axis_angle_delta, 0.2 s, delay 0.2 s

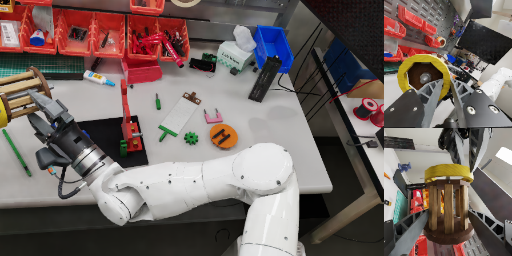R 453 232 267, 54 77 33, -10 -33 94, 70. L 381 279 307, 66 -73 -18, -60 -65 46, 14. Camera -15 -8 858, 60 -15 -79, 0 -98 18

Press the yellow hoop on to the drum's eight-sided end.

right position: 0.0 0.0 0.0; gripper: 2.9
left position: 0.3 0.0 -0.1; rotation: 0.60 0.43 0.67 0.2; gripper: 0.0
